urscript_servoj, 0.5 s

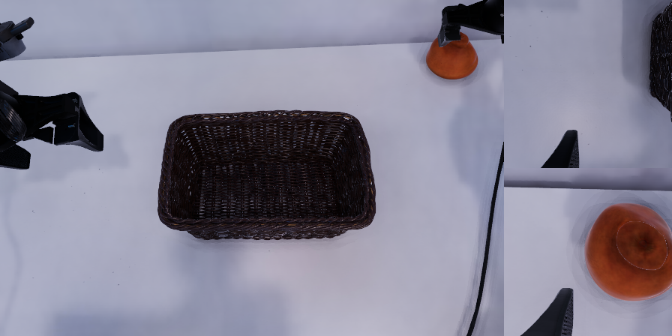R joints -8 132 -112 6 51 -13, 550 -363 102, 38 2 -92, 3 -100 -1, 100. L joints -3 77 -61 -17 67 0, 271 239 216, 19 -29 -94, 3 -95 30, 98. Camera 1 1 619, 51 2 -86, -1 -100 -3
servoj([-0.1440, 2.3018, -1.9541, 0.1130, 0.8976, -0.2189]) # right
rq_move(0) # right
servoj([-0.0449, 1.3367, -1.0602, -0.2925, 1.1692, 0.0079]) # left
rq_move(4) # left

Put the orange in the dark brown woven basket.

servoj([-0.1927, 2.3671, -1.9468, 0.2803, 0.8269, -0.5767]) # right
servoj([-0.0449, 1.3352, -1.0606, -0.2941, 1.1700, 0.0079]) # left
rq_move(0) # left
